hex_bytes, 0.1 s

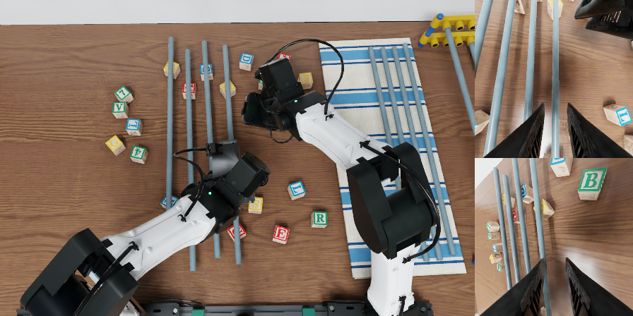R 29 847 431, -42 82 38, 89 46 0, 31. L -15 845 276, 6 82 57, 99 -12 7, 31. Camera 925, 0 94 35, 100 0 0

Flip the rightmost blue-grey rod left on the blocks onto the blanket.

7F77F78197F57FE80AB12800800800800800800B02
